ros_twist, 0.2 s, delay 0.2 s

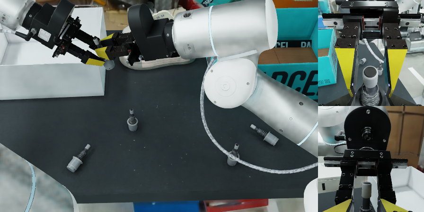R 681 168 299, 21 92 -34, 97 -23 0, 25. L 682 173 271, -20 -84 -50, -97 23 0, 31. Camera 57 43 813, 66 -1 -75, -1 -100 1

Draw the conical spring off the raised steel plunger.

right_twist: {linear: {x: 0.002, y: -0.001, z: 0.000}, angular: {x: 0.00, y: 0.00, z: 0.00}}
right_gripper: {position: 0.016}
left_twist: {linear: {x: 0.000, y: 0.000, z: 0.000}, angular: {x: 0.00, y: 0.00, z: 0.00}}
left_gripper: {position: 0.000}
